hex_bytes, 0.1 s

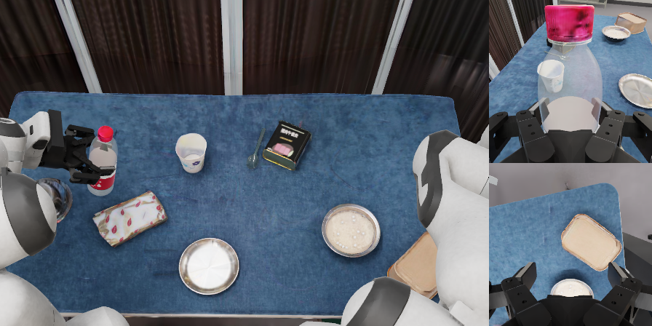R 442 1118 531, 0 100 0, -19 0 -98, 85. L -304 1168 679, 81 57 18, 23 -2 -97, 54. Camera 1359, 0 87 50, 100 0 0

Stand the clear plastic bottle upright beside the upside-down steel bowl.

8008008008008008000057B27E87BA8028427F0D3E
